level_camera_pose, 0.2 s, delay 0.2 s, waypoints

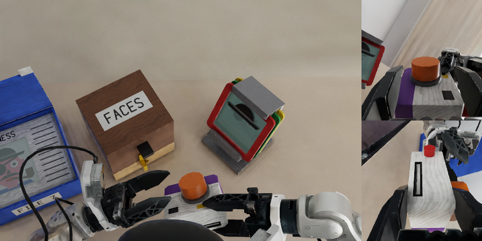R 55 681 182, -90 43 13, -31 -81 49, 44. L -22 671 224, 89 -37 28, 5 -52 -85, 57. Camera 859, 1 89 45, 100 -1 0
R514670296410543513469419549044 L494668306589463528505448415057

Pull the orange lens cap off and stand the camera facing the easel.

R514669296410541514470418548000 L495668306588463528505447415056
